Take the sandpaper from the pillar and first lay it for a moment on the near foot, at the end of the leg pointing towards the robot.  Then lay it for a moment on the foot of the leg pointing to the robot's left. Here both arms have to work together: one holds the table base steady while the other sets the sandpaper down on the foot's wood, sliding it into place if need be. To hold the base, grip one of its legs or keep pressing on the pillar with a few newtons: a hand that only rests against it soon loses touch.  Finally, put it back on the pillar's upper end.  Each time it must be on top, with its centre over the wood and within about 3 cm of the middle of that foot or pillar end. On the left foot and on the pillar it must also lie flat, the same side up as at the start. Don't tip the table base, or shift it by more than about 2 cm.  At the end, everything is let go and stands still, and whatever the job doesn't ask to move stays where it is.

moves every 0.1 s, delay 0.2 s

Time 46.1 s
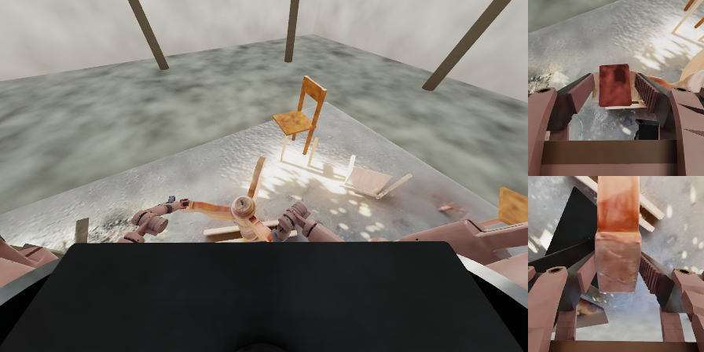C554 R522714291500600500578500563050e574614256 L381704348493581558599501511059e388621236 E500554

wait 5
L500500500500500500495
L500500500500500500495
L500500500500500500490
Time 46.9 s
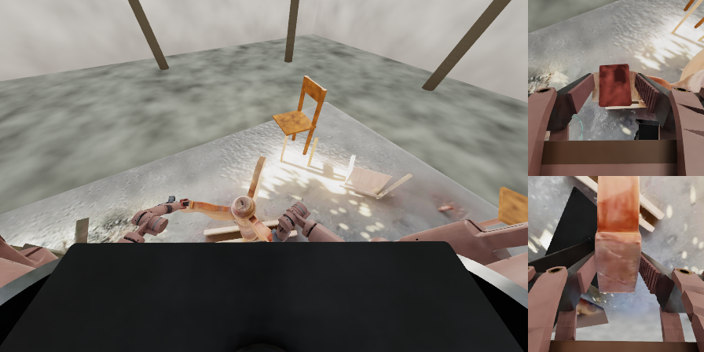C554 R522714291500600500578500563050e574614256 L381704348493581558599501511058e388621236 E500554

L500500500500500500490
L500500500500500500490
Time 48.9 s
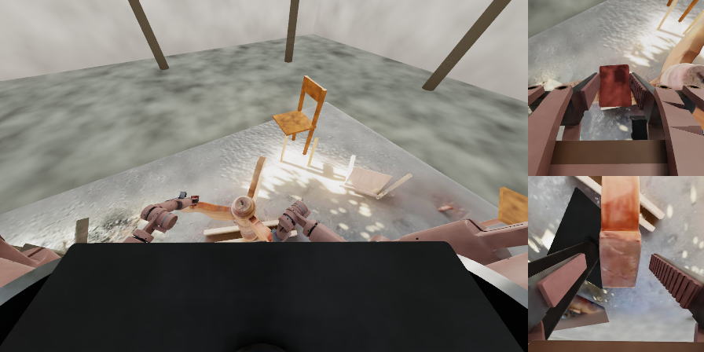C554 R522711291500600499578500563081e575614257 L403695350501582558600501497043e395622237 E500554

R516469505 L557502507500512500500
R523473506 L557504507500511500500
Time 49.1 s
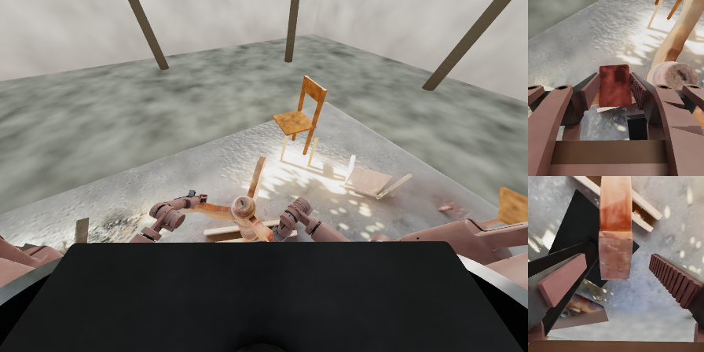C554 R523705292500600500578500563081e577615257 L415695351506582557599501488043e398623240 E500554

R528477508 L557506507500511500500
R532482509 L555510507500511500500
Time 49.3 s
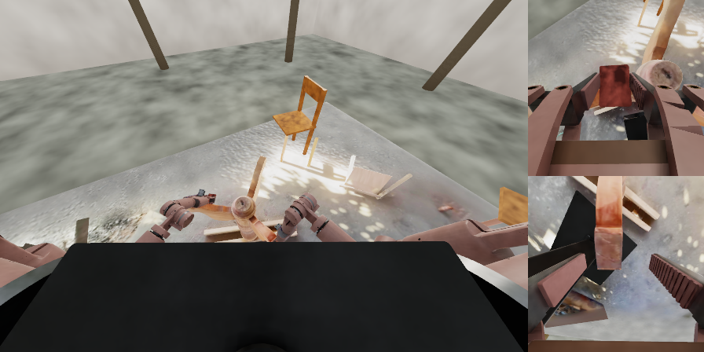C554 R527698293500600500578500563081e580617256 L428696353511582556598501479043e401623243 E500554

R534486510 L554513507500511499500
R532491509 L552519507500511499500
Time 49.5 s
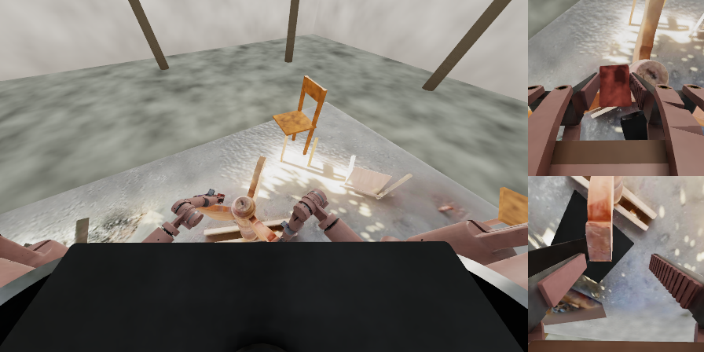C554 R534693294500600500578500563081e585618257 L440698354516582555596501471043e405623247 E500554

R528495507 L550524507500512500500
R523497505 L540526505500510500500e506496530
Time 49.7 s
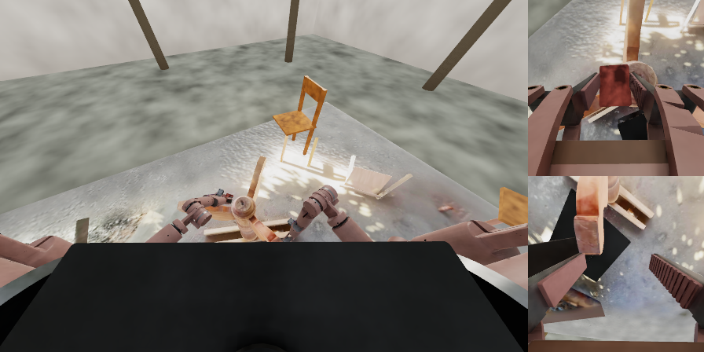C554 R541690296500600500578500563081e590620257 L452701356521582553593500463043e408623252 E500554

R519498505 L530527505501507500500e505495529
R513499504 L517525504501504501500
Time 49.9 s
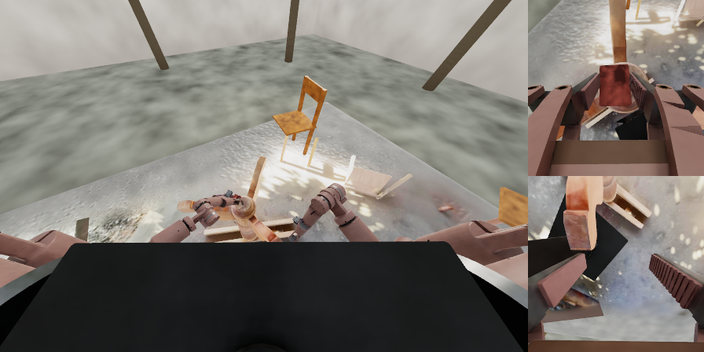C554 R547689298500600500578500563081e594620257 L462707357526582551589500455043e410622258 E500554

R508499502 L509522502
R503500500 L505516501
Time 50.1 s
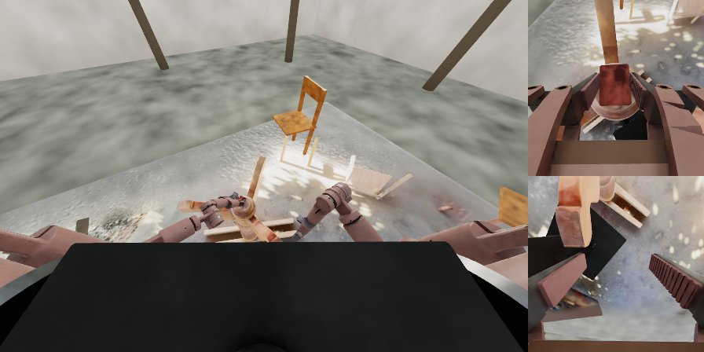C554 R550689299500600500578500563081e596621257 L468713357528582550587500451043e412621264 E500554

R501500500 L502510501
L500504501
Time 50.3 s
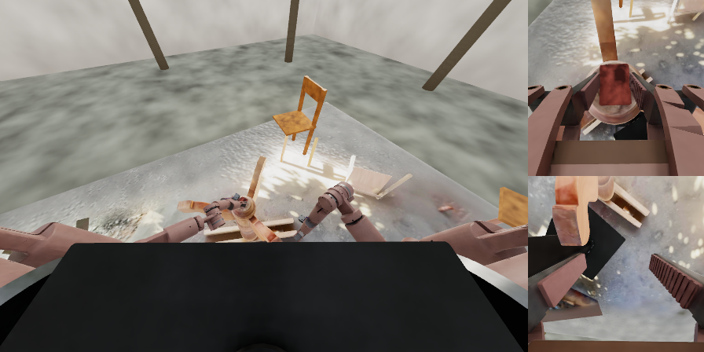C554 R551689299500600500578500563081e597621258 L469718358528582550587501451043e414620267 E500554

hold
hold
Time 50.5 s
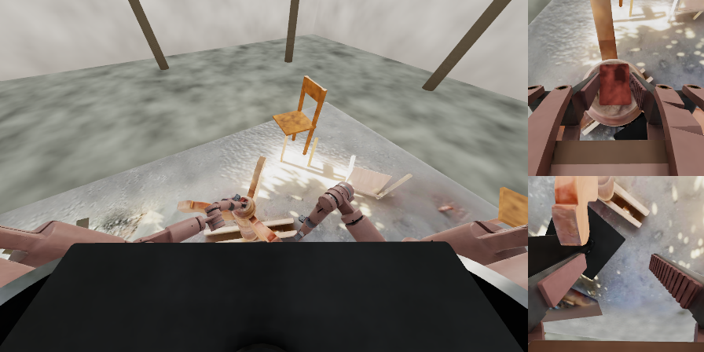C554 R551689299500600500578500563081e597621258 L469720358528582550587501451043e415619268 E500554

hold
hold
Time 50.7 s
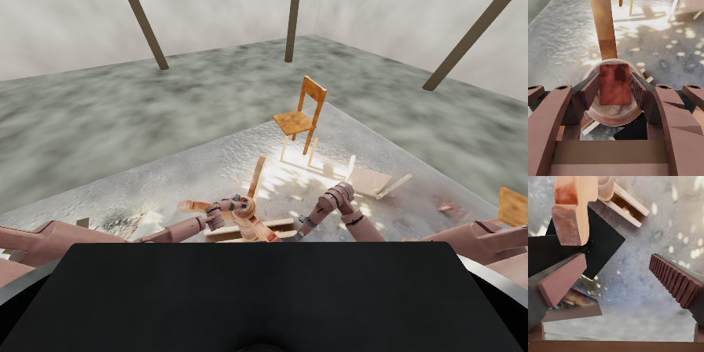C554 R552689299500600500578500563081e598621258 L469720358528582550587501451043e415619268 E500554

L500501501
L500502501
L500502500
L500502500499501499500
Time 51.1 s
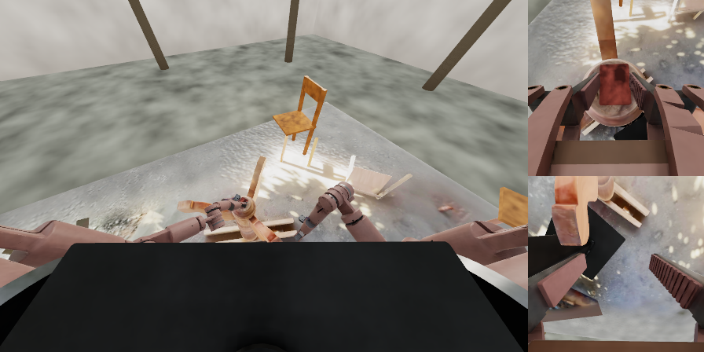C554 R552689299500600500578500563081e598621258 L469720358528582550587501451043e415619268 E500554

Le494501505
L500501501
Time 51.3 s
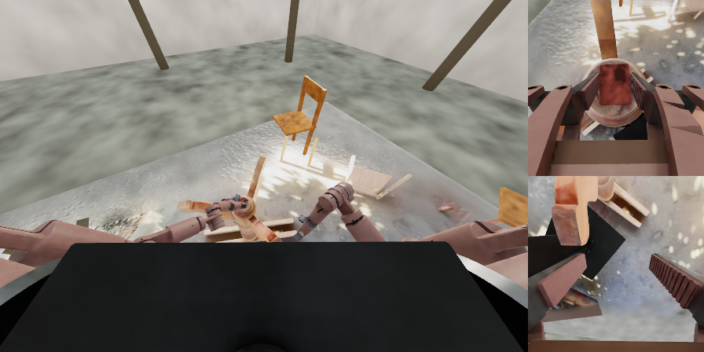C554 R552689299500600500578500563081e598621258 L470721358528582550587500450043e415619269 E500554

L500502500
L500502500
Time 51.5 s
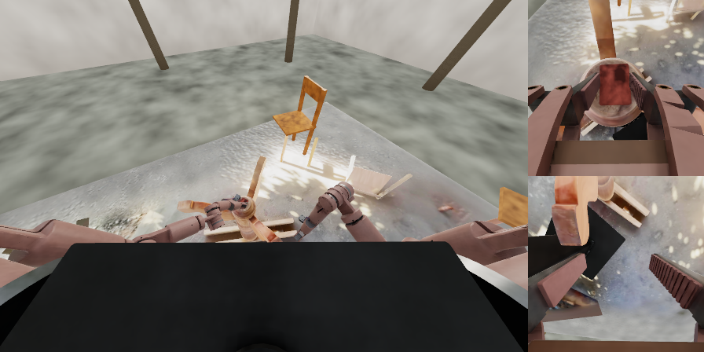C554 R552689299500600500578500563081e598621258 L470721358529582549587500450043e414619270 E500554

hold
L500501500
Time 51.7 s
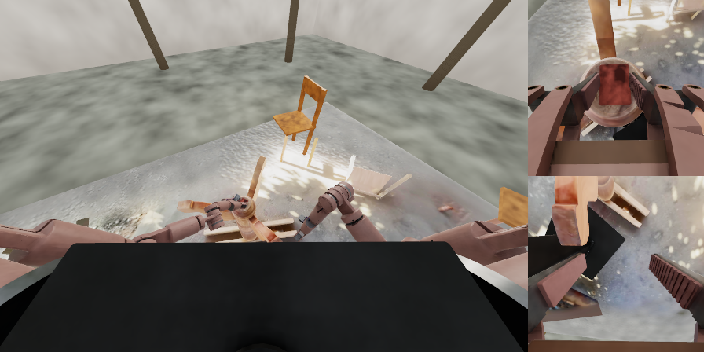C554 R552689299500600500578500563081e598621258 L469721358529582549586500450043e414619270 E500554

L500502500
L500500500
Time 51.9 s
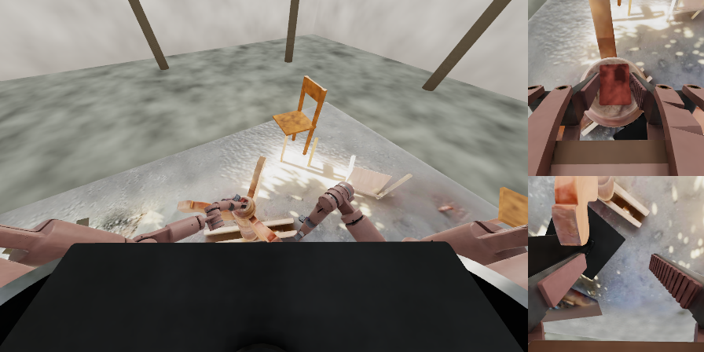C554 R552689299500600500578500563081e598621258 L469722358529582549586500450043e414619270 E500554

L500500500
hold
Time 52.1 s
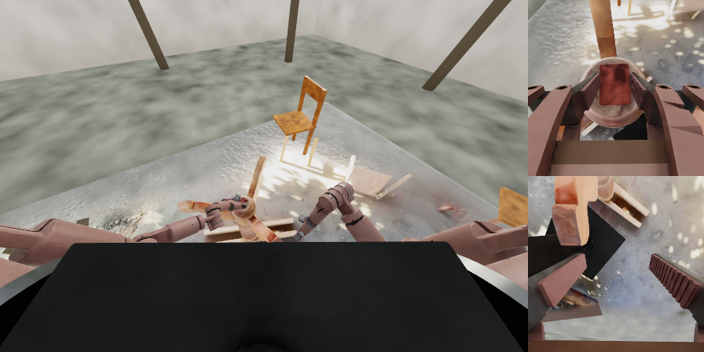C554 R552689299500600500578500563081e598621258 L469722358529582549587500450043e415618270 E500554

hold
hold
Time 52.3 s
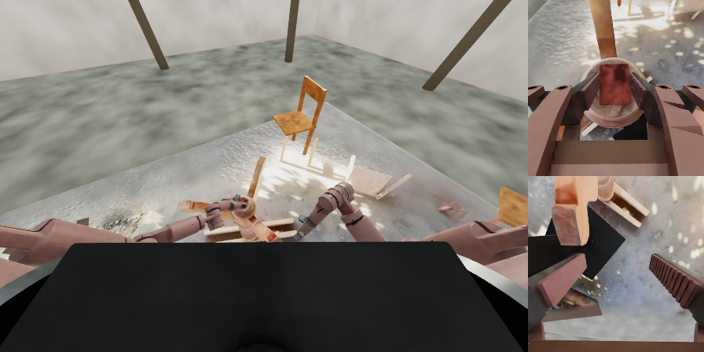C554 R552689299500600500578500563081e598621258 L469722358529582550586500450043e415618270 E500554

hold
L500500500500500500522
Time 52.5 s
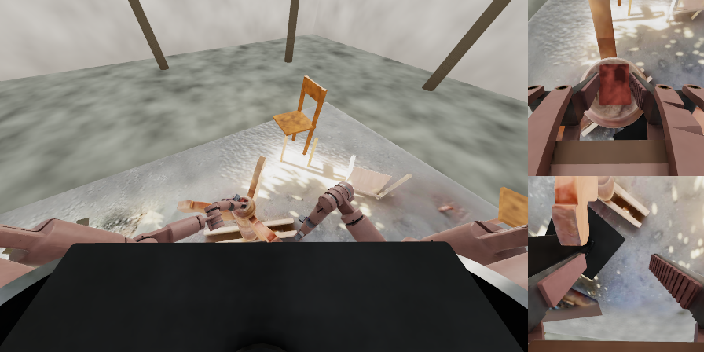C554 R552689299500600500578500563081e598621258 L469722358529582550586500450043e415618270 E500554

L500500500500500500522
L500500500500500500515
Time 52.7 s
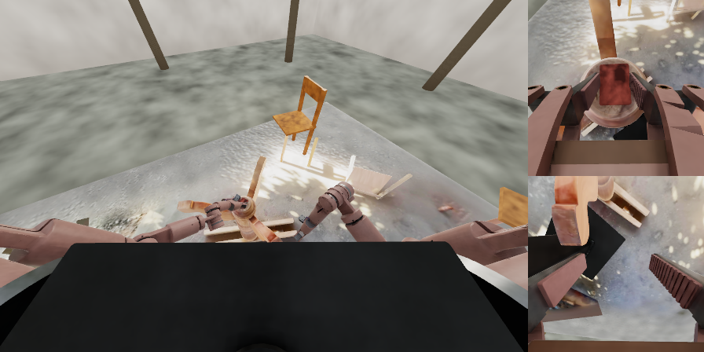C554 R552689299500600500578500563081e598621258 L469722358529582550586500450046e415618270 E500554

hold
hold
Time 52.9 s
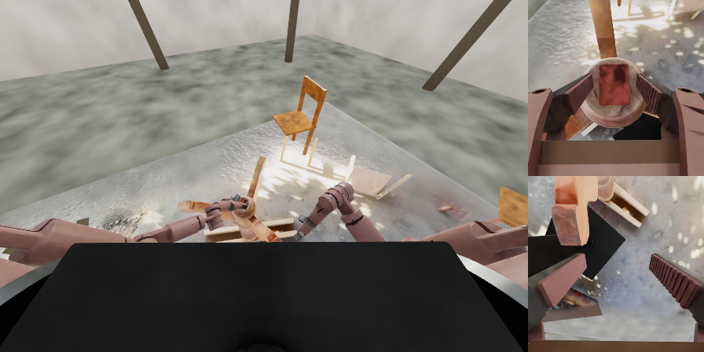C554 R552689299500600500578500563081e598621258 L469722358529582550586500450063e415618270 E500554

hold
hold
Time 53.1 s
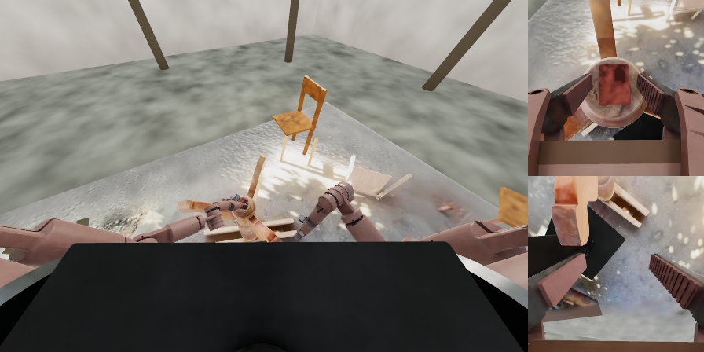C554 R552689299500600500578500563081e598621258 L469722358529582550586500450064e415618270 E500554

L500495500500500500518
L500489500500500500518
L498480497500500500512
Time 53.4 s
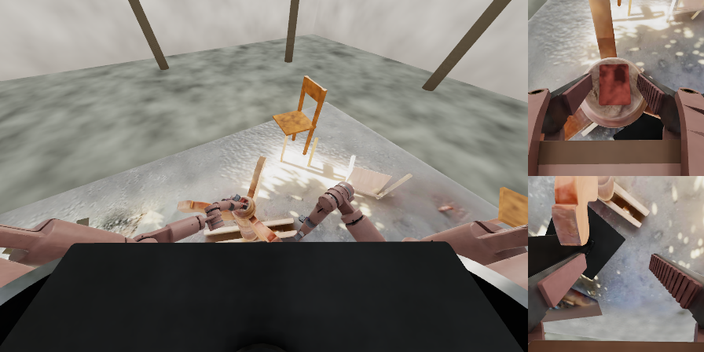C554 R552689299500600500578500563081e598621258 L470721359529582550586500450067e414619270 E500554

L497473494
L494468487
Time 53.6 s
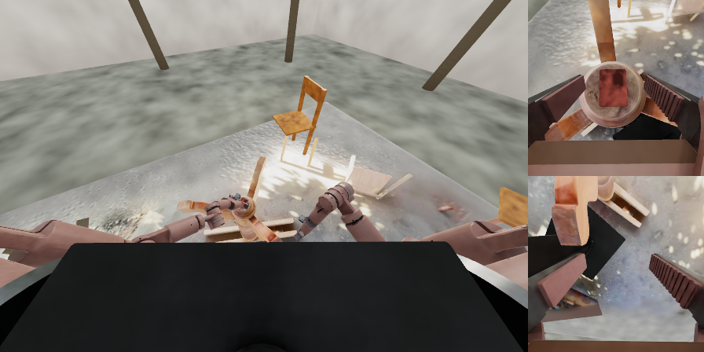C554 R552689299500600500578500563081e598621258 L470717359529582550587500450080e413619268 E500554

L491464482
L490472481
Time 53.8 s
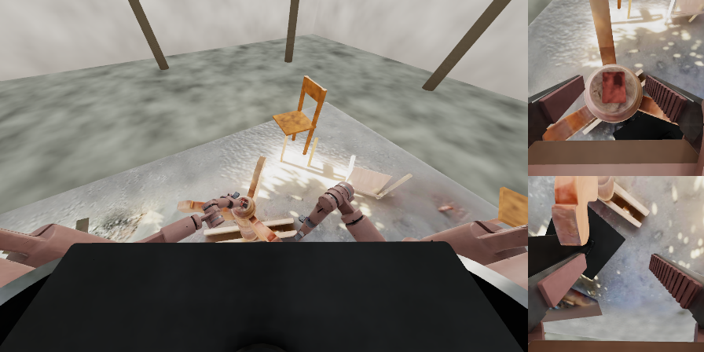C554 R552689299500600500578500563081e598621258 L469711357529582550587500450081e410621264 E500554

L491477482e483504482
L492484486e486503487
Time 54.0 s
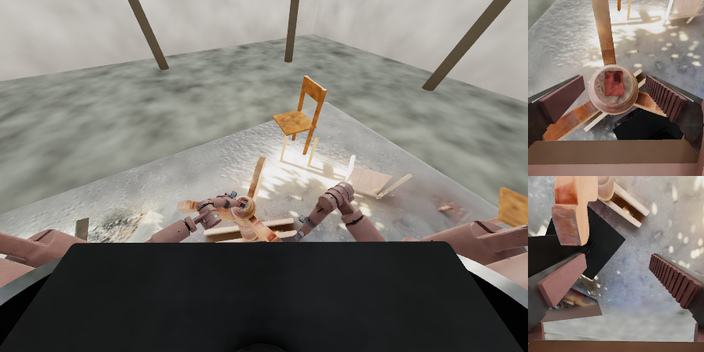C554 R552689299500600500578500563081e598621258 L467703353529582550587500450081e406623258 E500554

L494489490
L497495494
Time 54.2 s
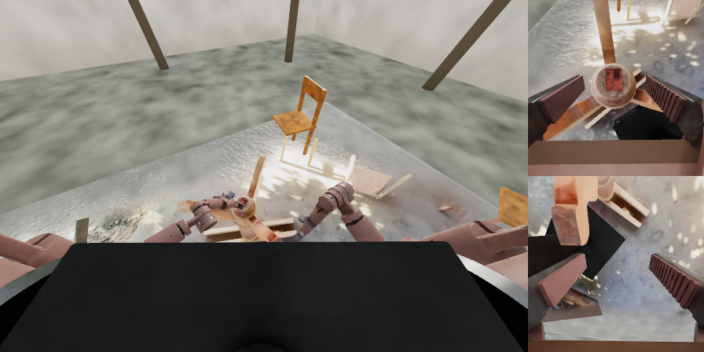C554 R552689299500600500578500563081e598621258 L465698350529582550587500450081e403623255 E500554

L500500498
hold
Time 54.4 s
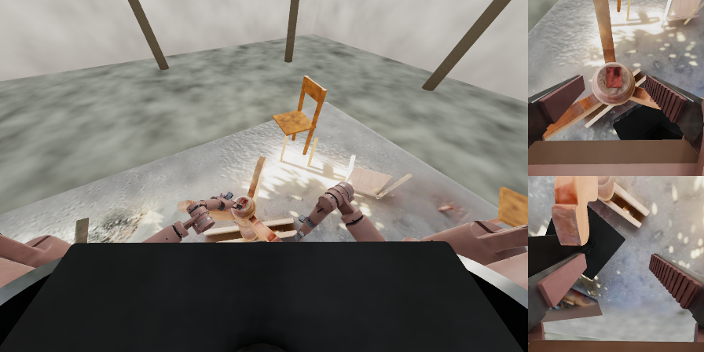C554 R552689299500600500578500563081e598621258 L464696348529582550587499450081e402624253 E500554

hold
hold
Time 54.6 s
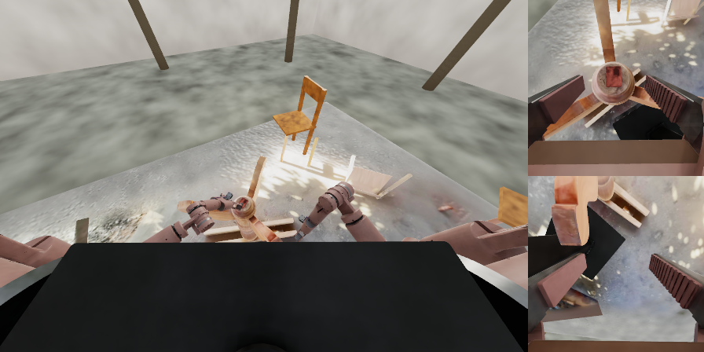C554 R552689299500600500578500563081e598621258 L464696347529582549587499450081e402624253 E500554

hold
hold
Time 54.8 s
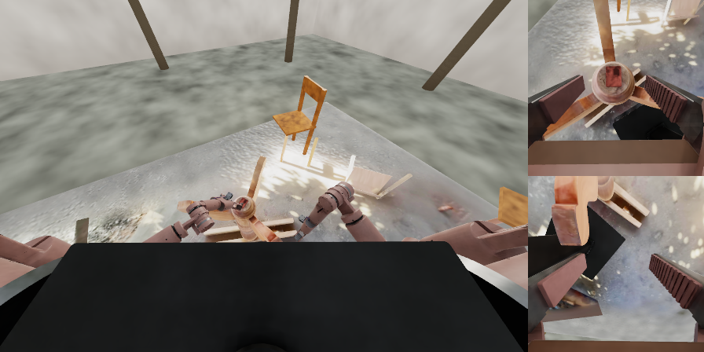C554 R552689299500600500578500563081e598621258 L464696347529582549587499450081e402624253 E500554

hold
hold
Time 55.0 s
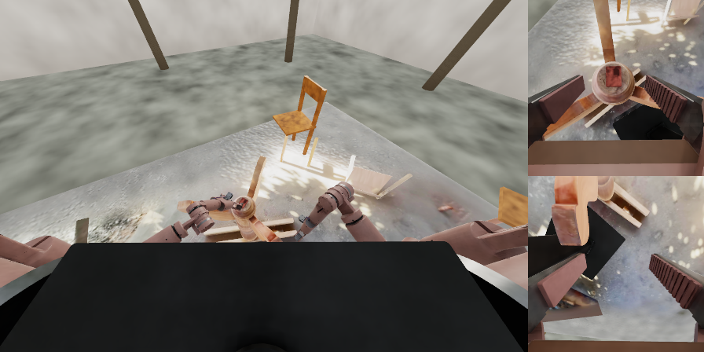C554 R552689299500600500578500563081e598621258 L464696347529582549587499450081e402624253 E500554

hold
hold
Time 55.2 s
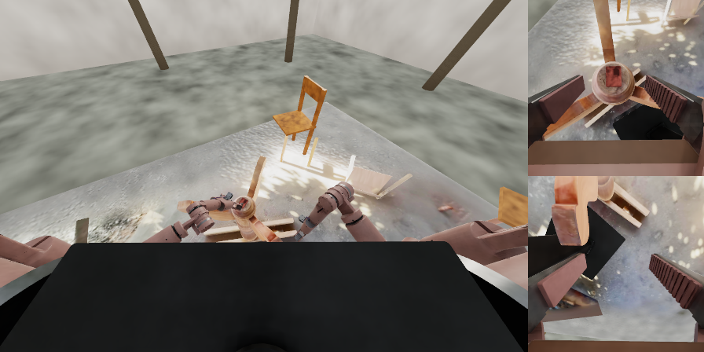C554 R552689299500600500578500563081e598621258 L464696347529582549587499450081e402624253 E500554

hold
hold
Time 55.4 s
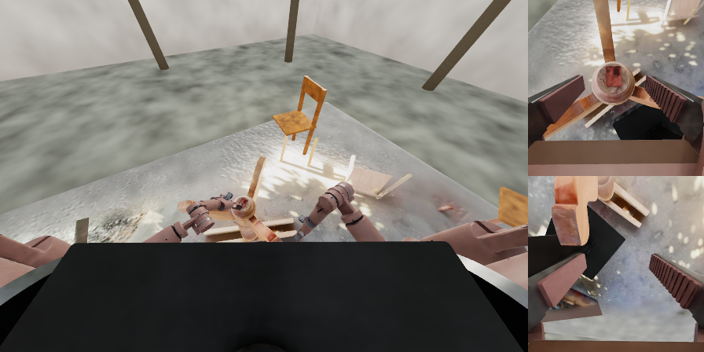C554 R552689299500600500578500563081e598621258 L464696347529582549587499450081e402624253 E500554

hold
hold
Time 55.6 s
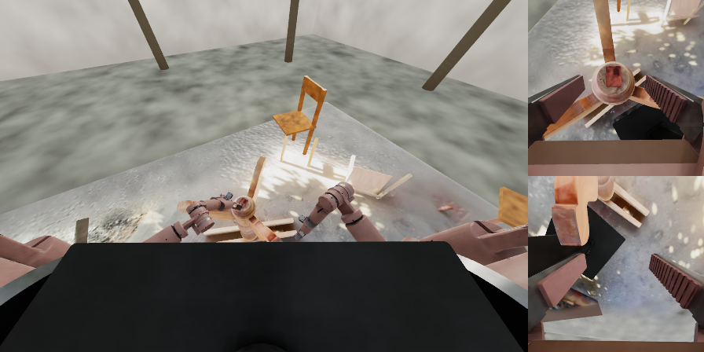C554 R552689299500600500578500563081e598621258 L464696347529582549587499450081e402624253 E500554

done
